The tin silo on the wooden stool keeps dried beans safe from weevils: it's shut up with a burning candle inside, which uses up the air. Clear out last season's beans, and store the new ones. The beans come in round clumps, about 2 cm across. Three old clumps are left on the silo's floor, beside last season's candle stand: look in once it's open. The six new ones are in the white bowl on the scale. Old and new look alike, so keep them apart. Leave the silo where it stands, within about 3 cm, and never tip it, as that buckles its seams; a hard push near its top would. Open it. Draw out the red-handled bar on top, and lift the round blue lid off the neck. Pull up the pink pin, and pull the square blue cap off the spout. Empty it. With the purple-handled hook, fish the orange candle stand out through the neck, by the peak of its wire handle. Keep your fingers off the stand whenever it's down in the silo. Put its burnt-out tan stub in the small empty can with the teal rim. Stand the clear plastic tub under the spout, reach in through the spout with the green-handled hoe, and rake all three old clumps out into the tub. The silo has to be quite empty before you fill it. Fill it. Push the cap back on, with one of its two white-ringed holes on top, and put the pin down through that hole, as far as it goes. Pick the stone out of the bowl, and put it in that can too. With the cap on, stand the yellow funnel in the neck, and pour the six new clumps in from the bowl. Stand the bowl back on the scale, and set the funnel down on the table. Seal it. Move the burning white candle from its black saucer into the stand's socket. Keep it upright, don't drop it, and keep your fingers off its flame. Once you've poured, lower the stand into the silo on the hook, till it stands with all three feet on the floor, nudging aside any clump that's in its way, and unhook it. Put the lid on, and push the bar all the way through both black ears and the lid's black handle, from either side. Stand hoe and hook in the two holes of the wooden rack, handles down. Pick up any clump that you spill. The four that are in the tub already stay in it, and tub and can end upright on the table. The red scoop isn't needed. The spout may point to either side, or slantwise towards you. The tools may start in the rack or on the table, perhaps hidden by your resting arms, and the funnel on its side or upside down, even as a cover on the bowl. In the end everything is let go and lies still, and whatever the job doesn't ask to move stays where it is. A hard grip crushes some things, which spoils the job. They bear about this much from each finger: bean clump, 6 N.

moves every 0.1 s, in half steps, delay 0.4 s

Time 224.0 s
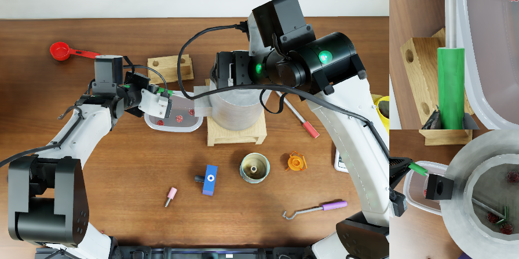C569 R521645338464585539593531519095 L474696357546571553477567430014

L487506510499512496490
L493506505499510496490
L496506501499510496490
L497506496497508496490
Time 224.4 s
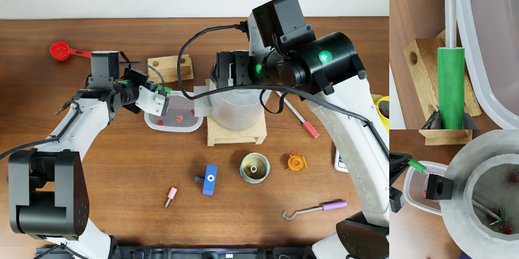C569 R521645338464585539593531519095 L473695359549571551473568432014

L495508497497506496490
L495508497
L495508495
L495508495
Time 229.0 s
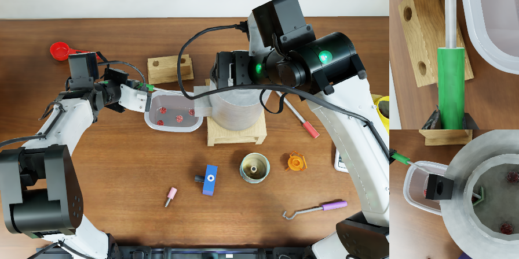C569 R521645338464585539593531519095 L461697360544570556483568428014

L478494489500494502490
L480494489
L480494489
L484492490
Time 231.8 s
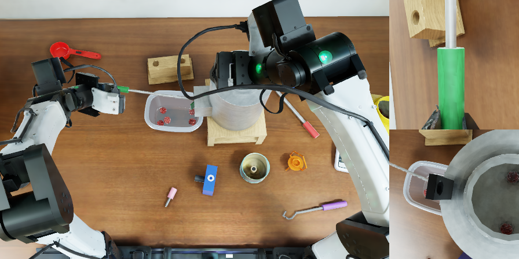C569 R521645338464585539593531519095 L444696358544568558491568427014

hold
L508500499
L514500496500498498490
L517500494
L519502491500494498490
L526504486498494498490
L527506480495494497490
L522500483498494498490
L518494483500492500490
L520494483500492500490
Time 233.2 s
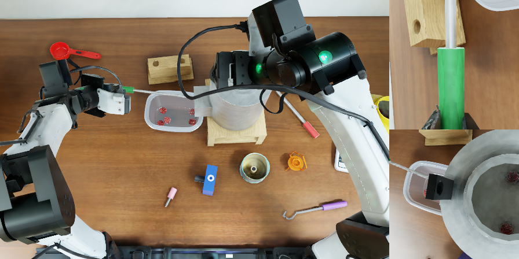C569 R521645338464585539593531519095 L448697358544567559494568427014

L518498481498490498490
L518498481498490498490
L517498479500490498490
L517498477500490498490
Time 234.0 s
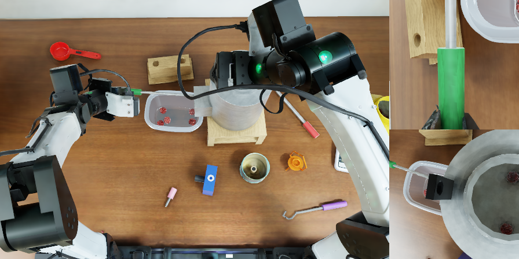C569 R521645338464585539593531519095 L453697355543566561499568427014

L515500478497490496490
L516498486497494496490
L519496493500498498490
L520494497500502498490
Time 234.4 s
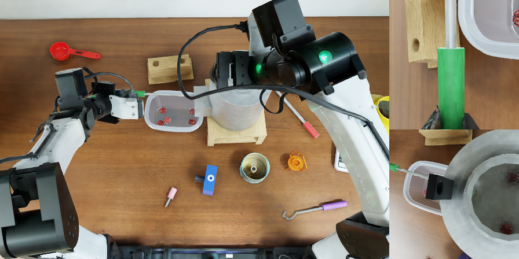C569 R521645338464585539593531519095 L456697353542566562502568427014

L522494501500504498490
L523494505502504498490
L524494511501506496490
L524494511501506496490
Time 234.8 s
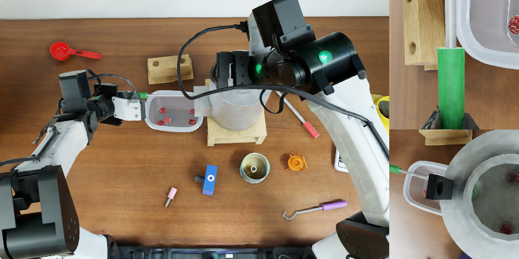C569 R521645338464585539593531519095 L457697353543566562503567426014

L524494511501508496490
L525494509500508498490
L528494510500510498490
L528494510502510498490
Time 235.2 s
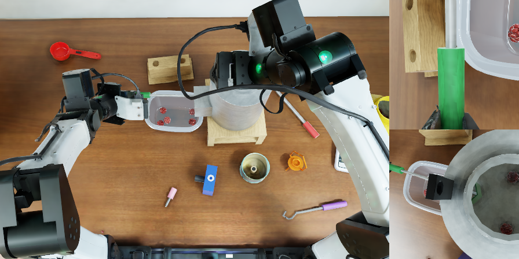C569 R521645338464585539593531519095 L459697354544566561502567426014

L529494508501510496490
L529496506501510496490
L531494508501512496490
L527494506502510498490
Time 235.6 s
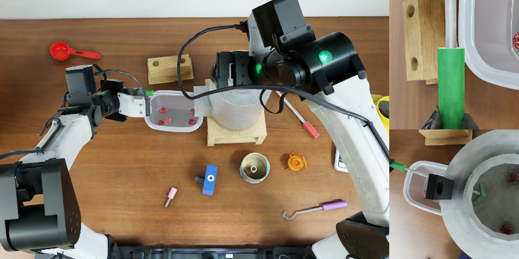C569 R521645338464585539593531519095 L461697355547566559500567425014

L529494504502510498490
L531494502501510496490
L533496501501510496490
L533496501501510496490
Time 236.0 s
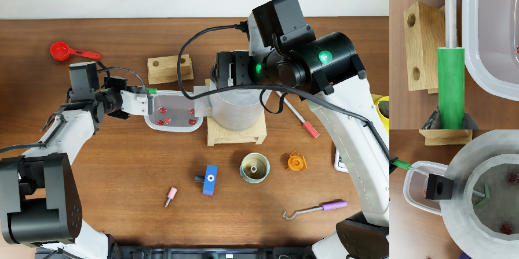C569 R521645338464585539593531519095 L464697357549566557498567425014

L533496501501508496490
L531494504501508496490
L531494504501508496490
L527494504502506498490
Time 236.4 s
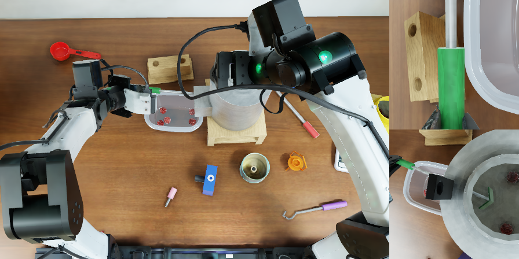C569 R521645338464585539593531519095 L467697357552565556496567426014

L528496500499506496490
L530496500499506496490
L530496500499506496490
L530496498499504496490
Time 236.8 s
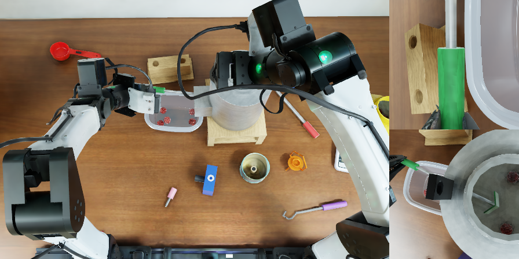C569 R521645338464585539593531519095 L469697358554564554495567426014

L530498498499504496490
L530498498497504494490
L528498500499504494490
L524498501
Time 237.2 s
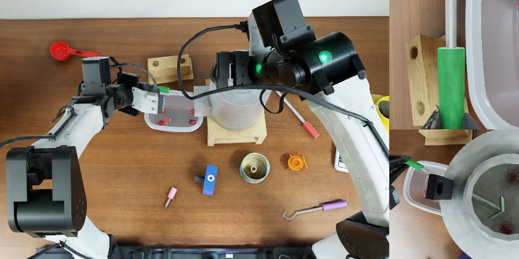C569 R521645338464585539593531519095 L473697358556564552493567426014

L526498500
L528498498
L528498498497502496490
L526500496
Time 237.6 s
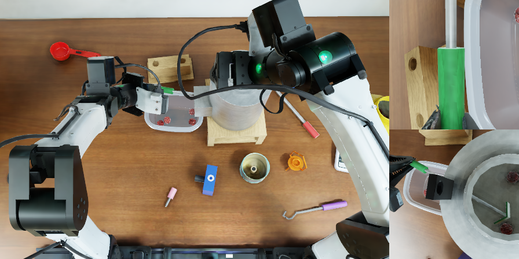C569 R521645338464585539593531519095 L476697357558563551492567426014

L526500496
L528500496497500496490
L526500496
L522502499497500496490
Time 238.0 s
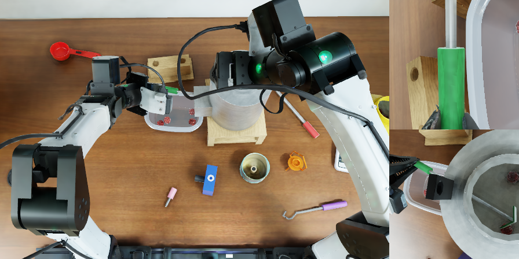C569 R521645338464585539593531519095 L479697357560563550491567426014

L516502498
L512502498
L510500501
L510498501
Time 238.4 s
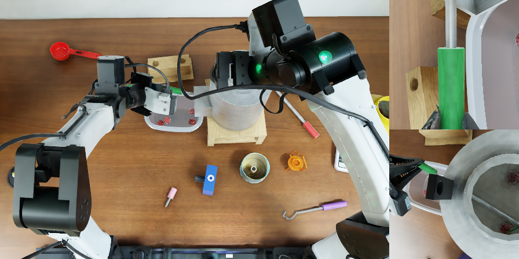C569 R521645338464585539593531519095 L482696357561562549491567426014

L510500501
L510498501
L510498501
L510498501
L510498501
L510498501
L508498501
L504500499
hold
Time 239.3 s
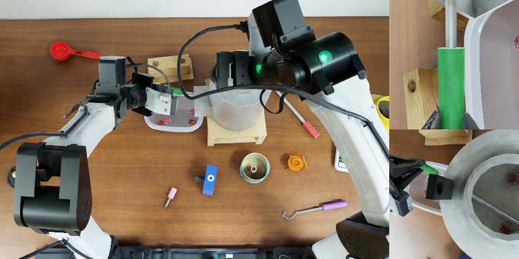C569 R521645338464585539593531519095 L482697357561563548492566425014

hold
hold
L506502501502504502490
L514504500502508502490
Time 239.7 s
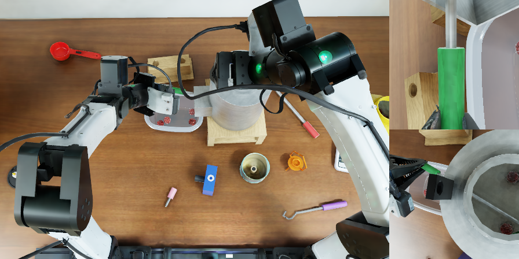C569 R521645338464585539593531519095 L483696357562562549492566425014

L512504500502508502490
L506500501504506501490
L502496502505504507490
L500496502508504515490
L498496502511504521490
L494496503512502525490
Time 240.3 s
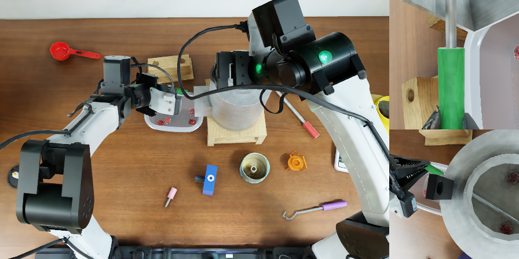C569 R521645338464585539593531519095 L485697357562562547491566425014

L490492503512500527490
L492488503514500528490
L491482505516502528490
L491478505516502528490
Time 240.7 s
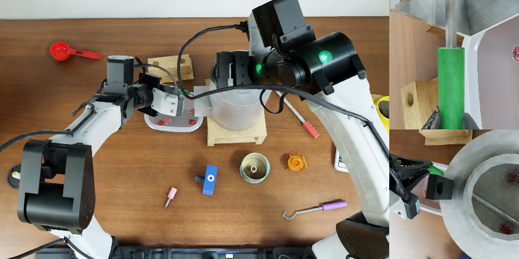C569 R521645338464585539593531519095 L486698356560565547486566426014

L491474505515502522490
L490476503514502516490
L488484502510502513490
L488486500508502513490
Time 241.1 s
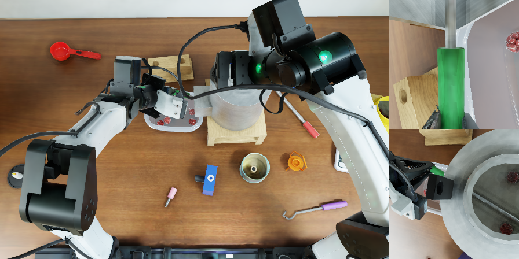C569 R521645338464585539593531519095 L486700356552570548479566427014

L477486497508508511490
L467486495507514509490
L460488502507518509490
L457490508507520507490
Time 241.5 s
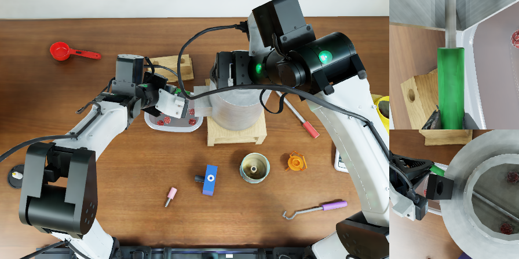C569 R521645338464585539593531519095 L486698357551570550477567429014

L457490510509512505490
L455494508506502501490
L454500504504494501490
L456502502502490502490
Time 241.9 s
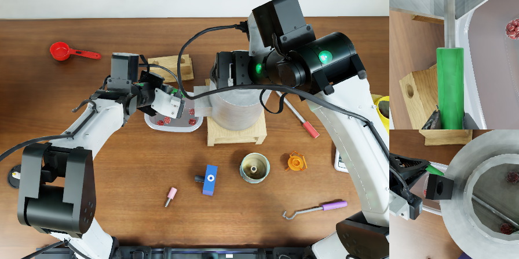C569 R521645338464585539593531519095 L482697357552571547472566430014

L459502498500490502490
L467506493498492502490
L466506491498492502490
L466506491498490502490
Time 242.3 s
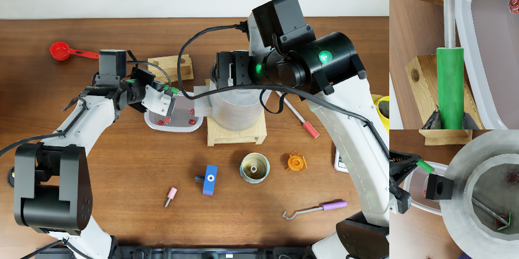C569 R521645338464585539593531519095 L477696360552570550473569433014

L462506489498490502490
L462506489498488502490
L464504491498488502490
L470502490498490502490
